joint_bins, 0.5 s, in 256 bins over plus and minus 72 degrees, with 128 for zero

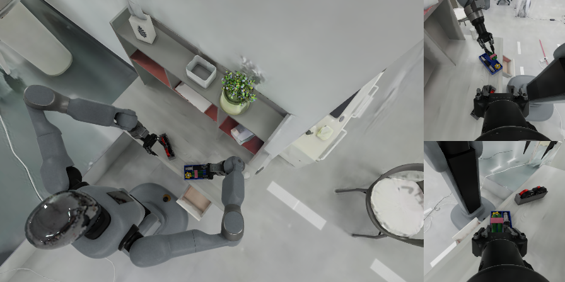R joints 11 52 -83 71 32 25 -68, 393 -141 77, -42 48 -77, 76 65 0, 32. L joints -49 -33 110 -117 -65 24 30, 352 89 204, 0 -53 -85, -100 -6 4, 60. Camera 288 -314 1611, 20 15 -97, 62 -79 0

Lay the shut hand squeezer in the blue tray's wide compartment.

124 131 127 124 125 129 132 0 128 128 128 128 128 128 128 151
